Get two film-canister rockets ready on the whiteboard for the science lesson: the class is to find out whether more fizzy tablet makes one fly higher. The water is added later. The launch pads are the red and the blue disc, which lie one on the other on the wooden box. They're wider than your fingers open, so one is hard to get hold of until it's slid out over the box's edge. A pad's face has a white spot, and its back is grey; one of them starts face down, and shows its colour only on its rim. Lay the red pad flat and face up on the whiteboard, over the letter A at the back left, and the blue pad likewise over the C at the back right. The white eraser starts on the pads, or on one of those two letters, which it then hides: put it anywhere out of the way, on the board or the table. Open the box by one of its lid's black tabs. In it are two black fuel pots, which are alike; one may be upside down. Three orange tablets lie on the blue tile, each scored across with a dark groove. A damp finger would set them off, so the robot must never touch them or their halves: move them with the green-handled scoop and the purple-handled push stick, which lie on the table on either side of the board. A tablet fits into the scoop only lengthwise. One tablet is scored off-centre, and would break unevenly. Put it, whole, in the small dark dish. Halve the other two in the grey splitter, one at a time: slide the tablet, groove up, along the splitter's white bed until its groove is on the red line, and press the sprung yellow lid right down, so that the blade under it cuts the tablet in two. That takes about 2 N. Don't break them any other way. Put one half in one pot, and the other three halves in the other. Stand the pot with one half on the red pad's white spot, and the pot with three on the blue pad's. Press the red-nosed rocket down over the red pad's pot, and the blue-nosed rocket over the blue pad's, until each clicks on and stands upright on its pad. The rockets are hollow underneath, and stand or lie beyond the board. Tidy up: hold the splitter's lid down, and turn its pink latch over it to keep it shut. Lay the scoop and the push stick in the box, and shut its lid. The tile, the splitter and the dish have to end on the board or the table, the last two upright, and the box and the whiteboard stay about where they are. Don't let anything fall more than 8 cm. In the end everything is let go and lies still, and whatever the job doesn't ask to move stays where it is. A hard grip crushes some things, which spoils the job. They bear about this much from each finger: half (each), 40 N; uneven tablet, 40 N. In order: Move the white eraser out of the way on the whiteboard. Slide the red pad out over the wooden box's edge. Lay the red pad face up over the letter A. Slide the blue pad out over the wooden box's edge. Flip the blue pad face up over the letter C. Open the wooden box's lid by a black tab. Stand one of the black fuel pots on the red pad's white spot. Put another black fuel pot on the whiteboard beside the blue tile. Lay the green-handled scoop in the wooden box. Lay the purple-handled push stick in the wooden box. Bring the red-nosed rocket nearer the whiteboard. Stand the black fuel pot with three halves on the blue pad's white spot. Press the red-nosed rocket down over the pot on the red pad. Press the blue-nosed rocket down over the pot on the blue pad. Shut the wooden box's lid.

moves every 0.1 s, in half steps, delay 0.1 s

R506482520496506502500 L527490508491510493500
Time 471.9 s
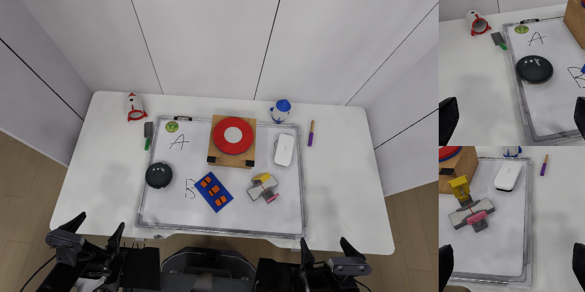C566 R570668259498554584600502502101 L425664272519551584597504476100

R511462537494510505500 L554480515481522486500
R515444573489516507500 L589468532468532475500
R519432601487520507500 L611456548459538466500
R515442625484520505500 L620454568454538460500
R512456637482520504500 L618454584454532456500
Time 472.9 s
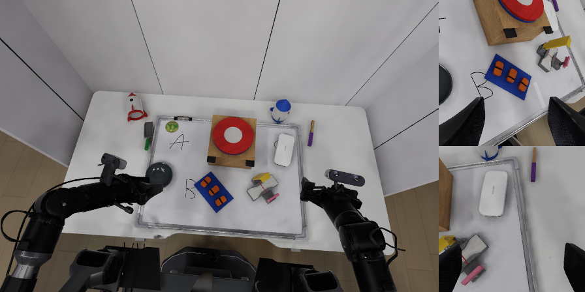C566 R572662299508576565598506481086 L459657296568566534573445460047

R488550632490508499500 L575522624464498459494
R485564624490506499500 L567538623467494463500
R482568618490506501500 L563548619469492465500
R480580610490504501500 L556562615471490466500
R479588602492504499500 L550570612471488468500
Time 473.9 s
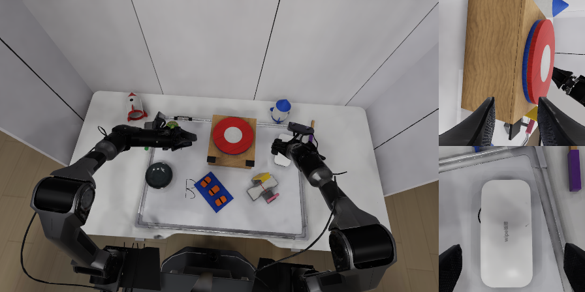C566 R566699337513589544596500471086 L480686341588544519544410507035

R496506520 L558516523497498494500
R497494514 L541502510
R497492512 L525496506
R497492512 L512496505
R497492512 L508496505
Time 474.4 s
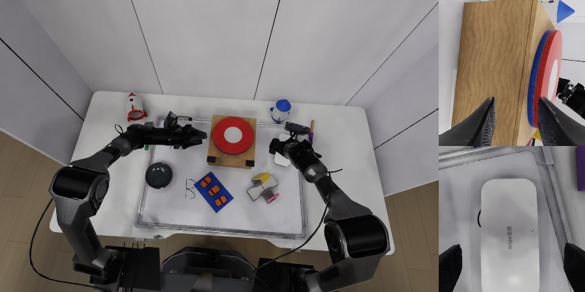C566 R565702339514589543596499471086 L488690345588543519542410509035

R499494510 L508496503
R499496506 L508498503
R500500502 L508498501
L506498501
hold
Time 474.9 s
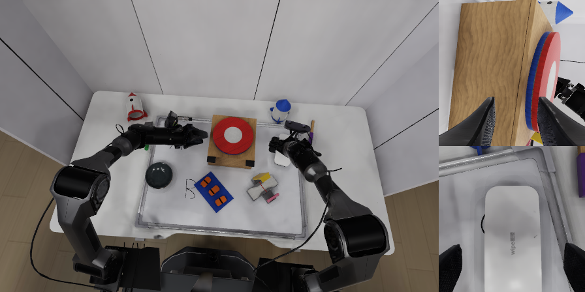C566 R565701340514589544596500472086 L488690346589542520541409510035

hold
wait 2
R501516506
R501532512502500502500
R501546516
R505552514
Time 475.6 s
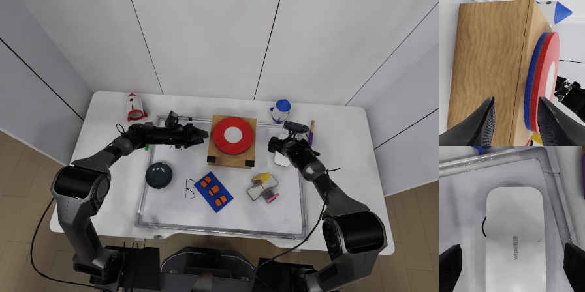C566 R564704342513588545596500472086 L489690346589542520541409510035

R507546505
R508534499
R508524497
R508520497
R508514495
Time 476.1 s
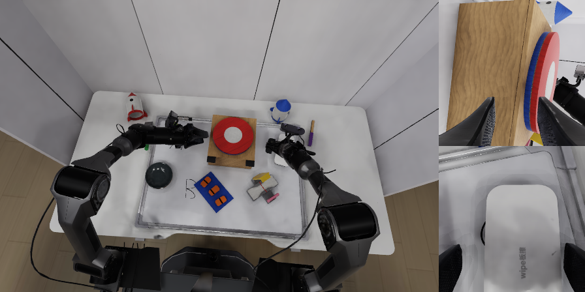C566 R564711344512588546596501473086 L489690346589542520541409510035

R510510495
R509508493496502498483
R507506493496502498483
R507506493496502498492
R508504495
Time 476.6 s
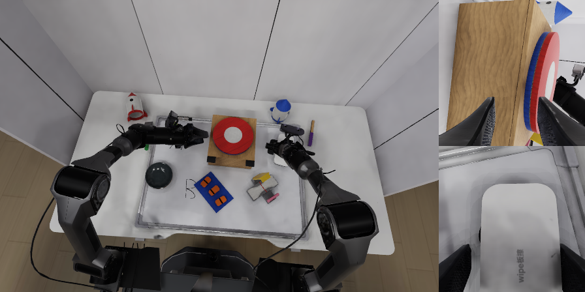C566 R564712344512588546596501473070 L489690346589542520541409510035

R508504495
R506502495
R504500498500502500484
R502500500500500500484
R500500500500500500493
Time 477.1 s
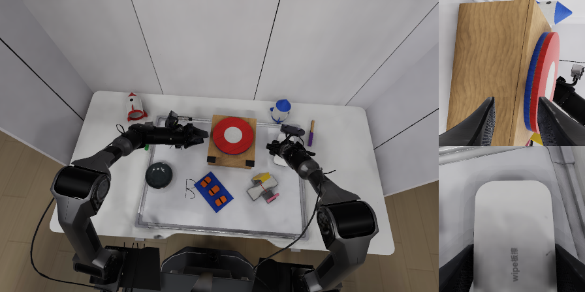C566 R565712343513588545596500472060 L489690346589542520541409510035

R500498500500500500495
R500500500500500500495
hold
R500500500500500500506
hold
R504480496
R505460493498498500500
R521454484496496502500
R532452481498494504500
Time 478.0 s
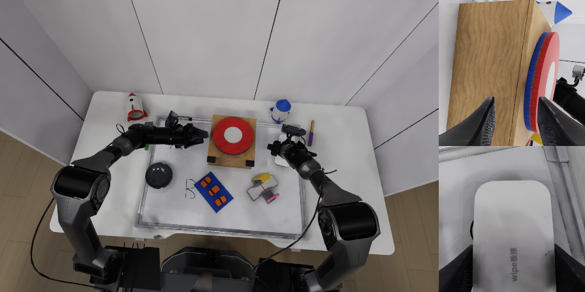C566 R566710342514589543596499472058 L489690346589542520541409510035

R542468476500494504500
R548486472500494504500
R564504452498494504500
R577510443500494504500
R590508432504494504500
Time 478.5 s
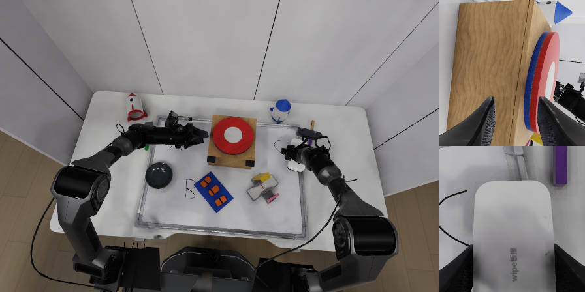C566 R578707334510591540597501474058 L489690346589542520541409510035

R596504425508496501500
R593502421510500497500
R589500420512502495500
R570498434511504493500
R556496449511504491500
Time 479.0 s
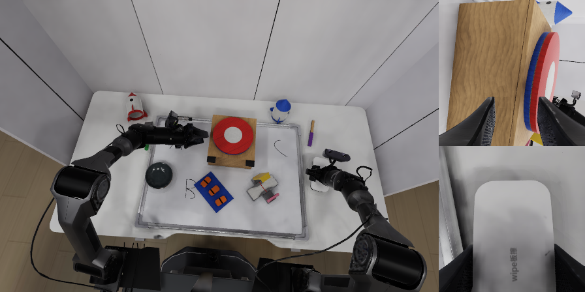C566 R597710316509591541596503473058 L489690346589542520541409510035

R543500464511504491500
R537508469509504491500
R526522478505504493500
R517534484504502496500
R510526495
